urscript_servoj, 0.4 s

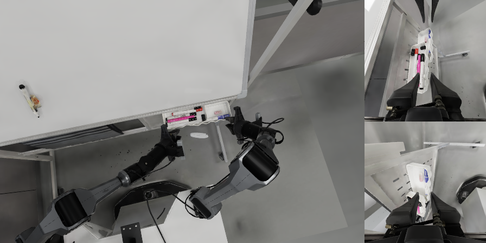R joints -58 120 -54 58 47 -21, 280 -490 -134, 51 33 -79, -84 2 -53, 26. L joints -68 139 -96 84 12 -43, 271 -259 -106, 48 -60 -63, -79 1 -61, 23. Camera 115 -257 831, 22 -4 -98, -23 -97 -1
servoj([-1.0164, 2.0872, -0.9340, 1.0157, 0.8203, -0.3703]) # right
rq_move(189) # right
servoj([-1.1858, 2.4291, -1.6767, 1.4607, 0.2181, -0.7480]) # left
rq_move(195) # left

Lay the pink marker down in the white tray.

rq_move(188) # right
servoj([-1.1862, 2.4342, -1.6866, 1.4497, 0.2200, -0.7414]) # left
rq_move(194) # left
